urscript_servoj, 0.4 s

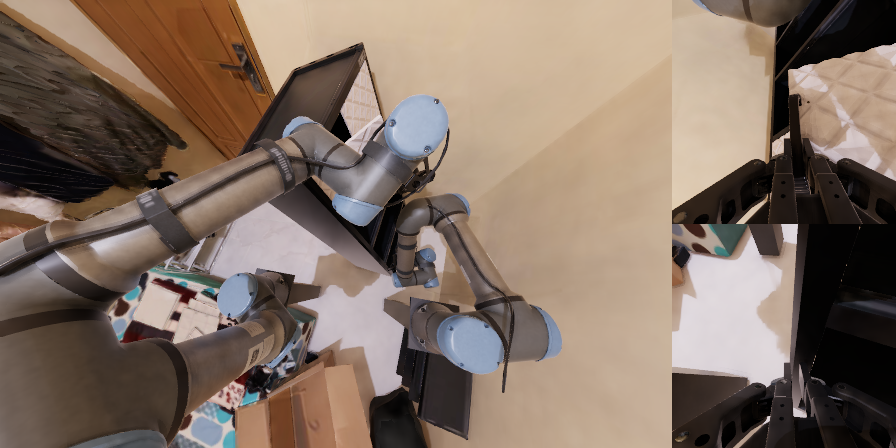R joints -73 -198 -109 31 122 -85, 231 -224 333, -24 48 -85, 97 20 -16, 11. L joints -125 -89 -109 -44 107 117, 442 -71 1142, 53 -1 -85, -44 85 -29, 13. Camera 71 -20 1598, 31 15 -94, 18 -98 -10
servoj([-1.2756, -3.4637, -1.8961, 0.5384, 2.1236, -1.4804]) # right
rq_move(224) # right
servoj([-2.1792, -1.5607, -1.8977, -0.7702, 1.8675, 2.0441]) # left
rq_move(217) # left

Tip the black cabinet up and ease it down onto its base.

servoj([-1.2771, -3.4670, -1.8923, 0.5377, 2.1241, -1.4821]) # right
rq_move(225) # right
servoj([-2.1927, -1.5756, -1.8834, -0.7686, 1.8833, 2.0261]) # left
rq_move(255) # left
